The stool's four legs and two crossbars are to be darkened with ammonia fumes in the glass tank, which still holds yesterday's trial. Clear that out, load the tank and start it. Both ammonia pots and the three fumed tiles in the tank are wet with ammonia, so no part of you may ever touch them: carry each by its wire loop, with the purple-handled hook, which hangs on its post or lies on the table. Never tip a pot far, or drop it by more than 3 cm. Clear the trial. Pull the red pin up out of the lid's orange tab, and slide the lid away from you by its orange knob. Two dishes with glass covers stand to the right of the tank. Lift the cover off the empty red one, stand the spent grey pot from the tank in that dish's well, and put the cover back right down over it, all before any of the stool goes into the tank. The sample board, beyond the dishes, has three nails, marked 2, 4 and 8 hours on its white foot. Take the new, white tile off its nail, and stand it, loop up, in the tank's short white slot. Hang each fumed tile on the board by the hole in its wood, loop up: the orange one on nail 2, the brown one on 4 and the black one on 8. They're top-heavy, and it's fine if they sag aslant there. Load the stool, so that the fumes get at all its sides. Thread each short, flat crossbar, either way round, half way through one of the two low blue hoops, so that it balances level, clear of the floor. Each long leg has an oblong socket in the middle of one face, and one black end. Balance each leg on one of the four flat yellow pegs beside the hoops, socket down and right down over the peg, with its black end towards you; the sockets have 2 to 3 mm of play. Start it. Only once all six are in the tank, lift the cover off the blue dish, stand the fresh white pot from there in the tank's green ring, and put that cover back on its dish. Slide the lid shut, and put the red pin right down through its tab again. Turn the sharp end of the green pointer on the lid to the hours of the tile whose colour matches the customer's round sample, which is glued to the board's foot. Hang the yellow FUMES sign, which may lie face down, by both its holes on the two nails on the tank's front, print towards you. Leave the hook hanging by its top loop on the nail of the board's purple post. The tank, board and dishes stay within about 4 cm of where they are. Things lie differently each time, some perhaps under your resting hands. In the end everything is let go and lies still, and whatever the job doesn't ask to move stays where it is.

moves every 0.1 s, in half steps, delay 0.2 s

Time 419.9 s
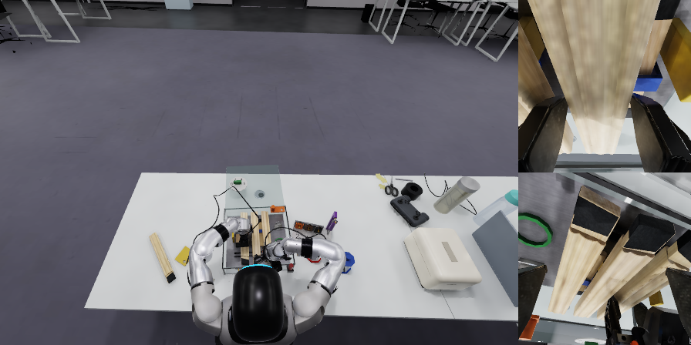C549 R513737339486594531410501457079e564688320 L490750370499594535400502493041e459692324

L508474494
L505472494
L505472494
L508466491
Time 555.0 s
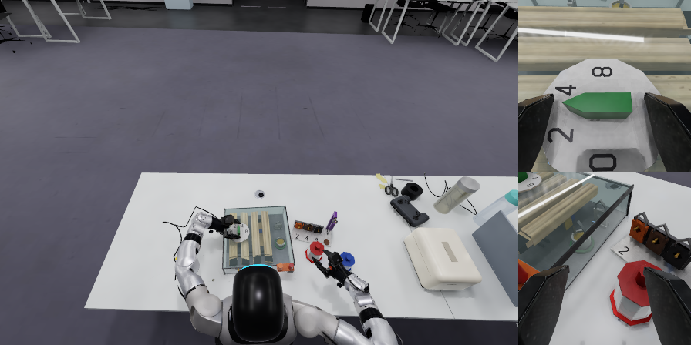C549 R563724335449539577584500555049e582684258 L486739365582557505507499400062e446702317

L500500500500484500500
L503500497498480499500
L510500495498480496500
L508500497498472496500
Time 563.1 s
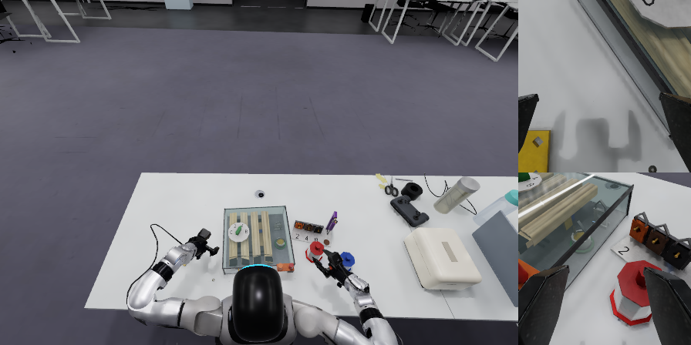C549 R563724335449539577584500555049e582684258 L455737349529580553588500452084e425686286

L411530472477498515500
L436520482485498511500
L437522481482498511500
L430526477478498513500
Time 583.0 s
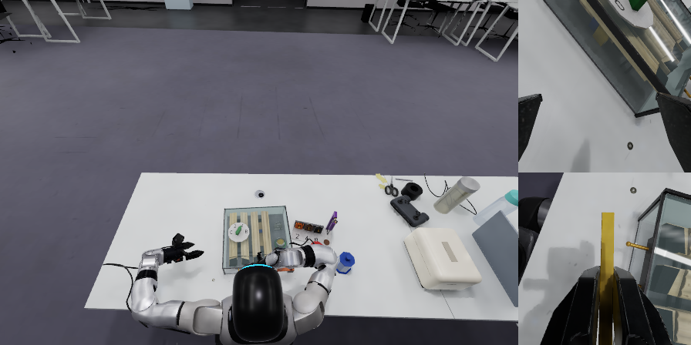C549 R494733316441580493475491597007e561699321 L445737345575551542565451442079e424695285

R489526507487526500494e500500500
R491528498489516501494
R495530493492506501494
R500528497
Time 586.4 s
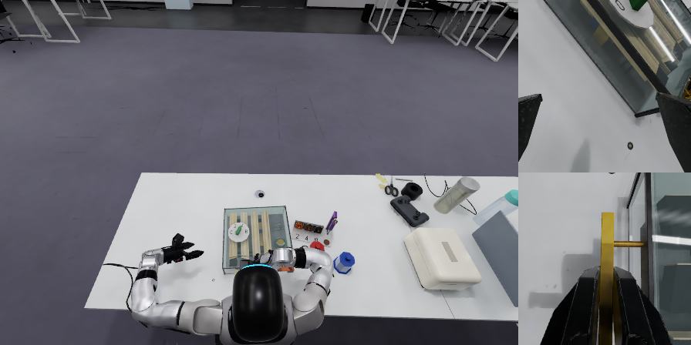C549 R491746322440580496494501600007e559706320 L445737345575551542565451442079e424695285

R499508507
R500506506
hold
hold
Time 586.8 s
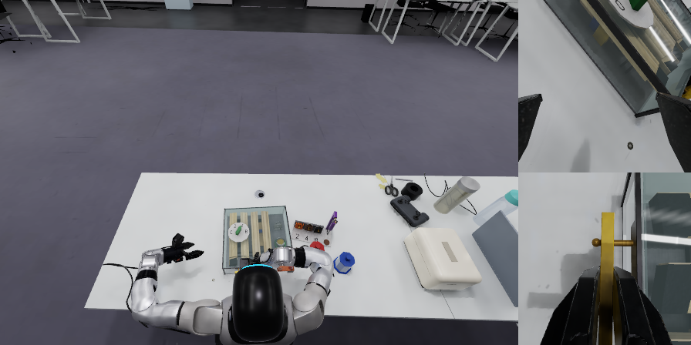C549 R491747323440580496494501600007e559705320 L445737345575551542565451442079e424695285

hold
hold
R502500501501500498514
R502500501501500498506
hold
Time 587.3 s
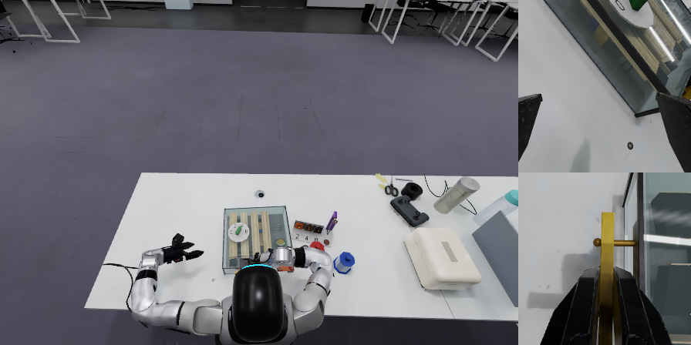C549 R491747323440580495493501600008e559706320 L445737345575551542565451442079e424695285

R499500507
R500500506
R500500506
R499498504
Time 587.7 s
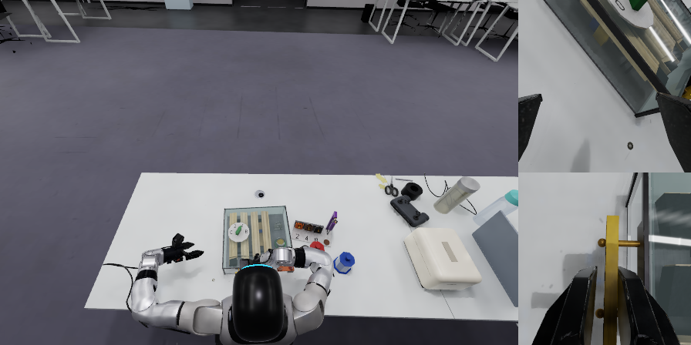C549 R491747322440580494492502600012e559706320 L445737345575551542565451442079e424695285

R500498503
R500498503
R507490504
R515482505
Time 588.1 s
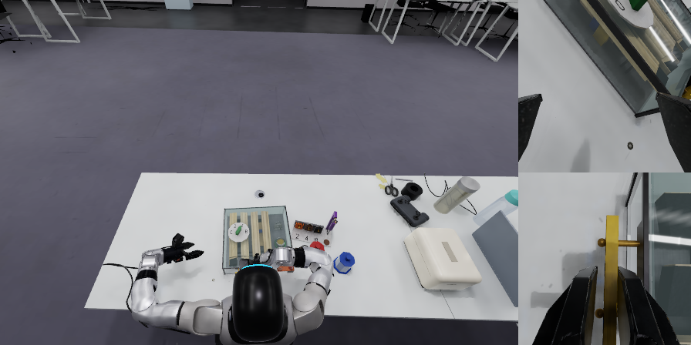C549 R491747322440580494492501600012e559705321 L445737345575551542565451442079e424695285

R519476506
R519474503
R523468498
R526462491
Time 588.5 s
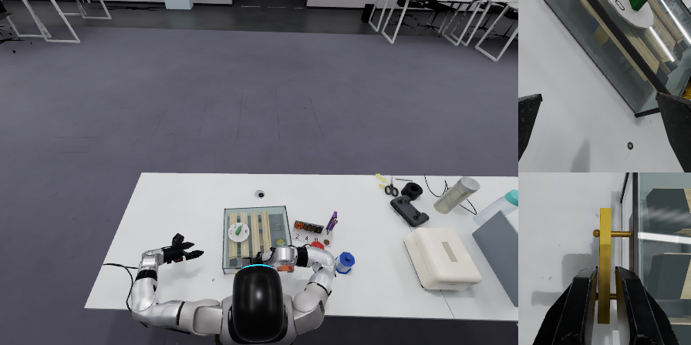C549 R493744324440580496494500600012e561703320 L445737345575551542565451442079e424695285

R517472486
R504486483495494503500
R497496485496496502500
R499498489
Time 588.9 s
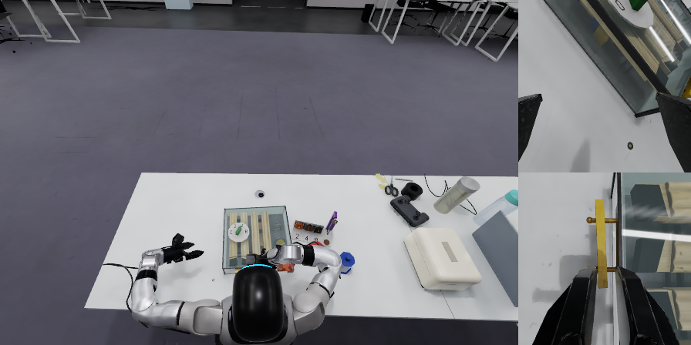C549 R497739325440580499495498600012e565700319 L445737345575551542565451442079e424695285

R498498487494496500500
R498500487494496500500
R499500492
R498500496
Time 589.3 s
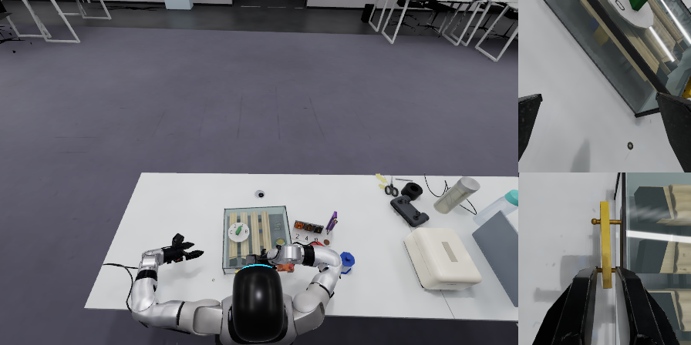C549 R497739324440580498494499600012e565700319 L445737345575551542565451442079e424695285

R498500496
hold
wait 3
R500496500500500500540
R500492500500500500540
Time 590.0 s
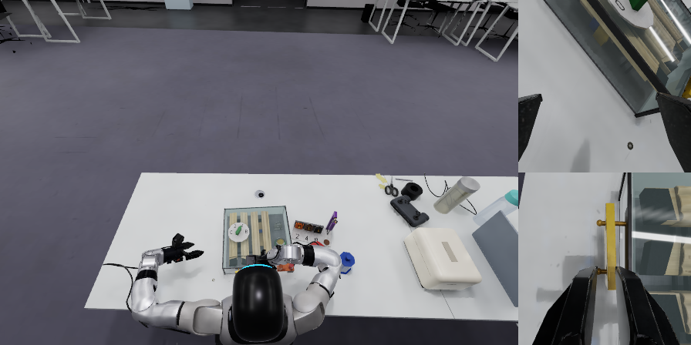C549 R497739323440580496494500600012e564699319 L445737345575551542565451442079e424695285

R512450502501502498533
R524412502501502498515
R521430500500500500505
R510470495
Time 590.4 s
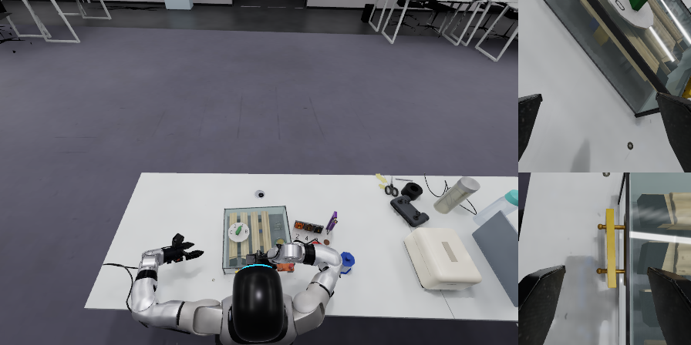C549 R498734324440580497494499600057e565697319 L445737345575551542565451442079e424695285

R503496497
R504500501
R503500503
R503500503
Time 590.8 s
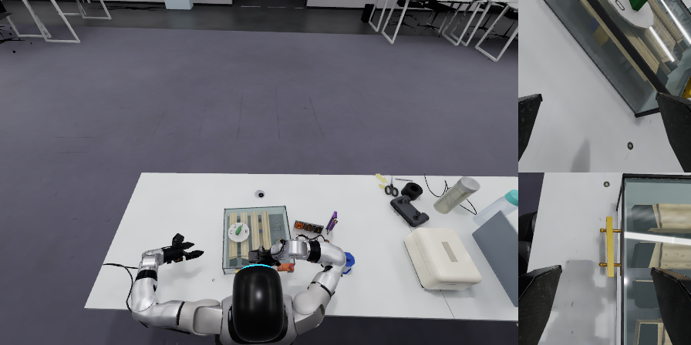C549 R499727323440580496493500600059e566692319 L445737345575551542565451442079e424695285

hold
hold
hold
hold
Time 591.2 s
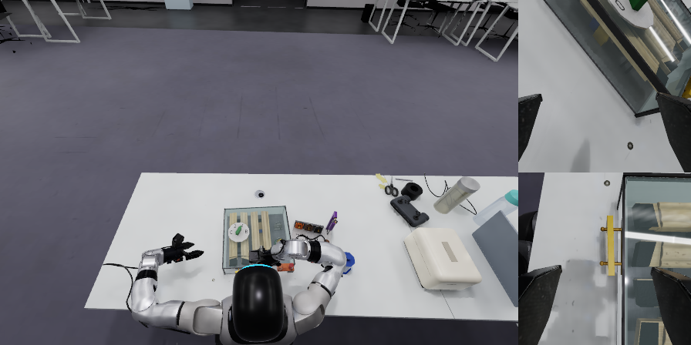C549 R499728323440580496493500600059e566692319 L445737345575551542565451442079e424695285

hold
hold
hold
hold
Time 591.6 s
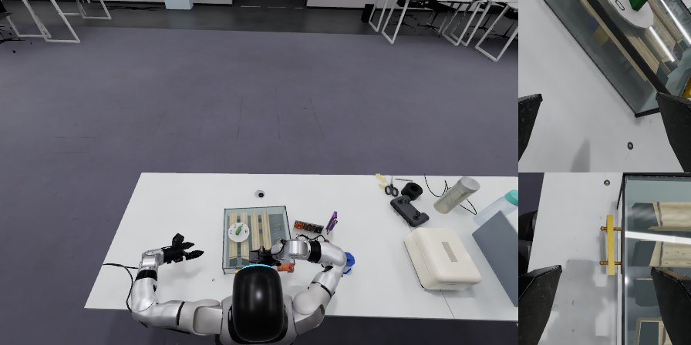C549 R500728323440580496494500600059e566692319 L445737345575551542565451442079e424695285

hold
hold
hold
hold
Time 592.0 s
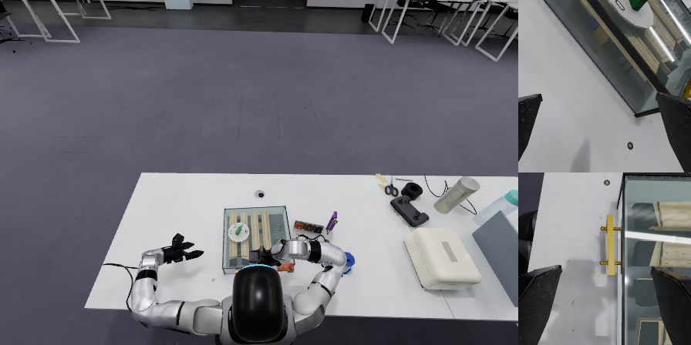C549 R500728323440580496494500600059e566692319 L445737345575551542565451442079e424695285

hold
hold
hold
hold
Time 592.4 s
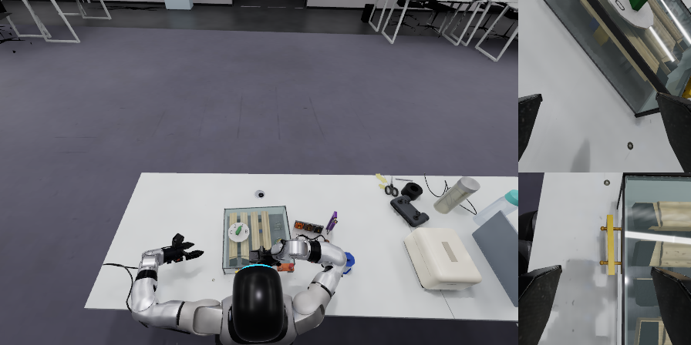C549 R500728323440580496494500600059e566692319 L445737345575551542565451442079e424695285

done
